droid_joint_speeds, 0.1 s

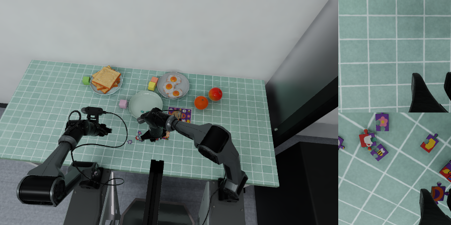R joints 60 116 -82 0 62 29, 192 36 50, -1 -1 -100, 52 -85 0, 25. L joints 2 59 -23 -5 38 7, 194 299 82, 35 0 -94, -1 -100 0, 29. Camera -153 -37 979, 46 3 -89, 9 -100 2

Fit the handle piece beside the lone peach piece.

[-0.28, -0.11, 0.21, 0.00, -0.11, 0.91, 0.77, 0.00, 0.00, 0.00, 0.00, 0.00, 0.00, 0.70]
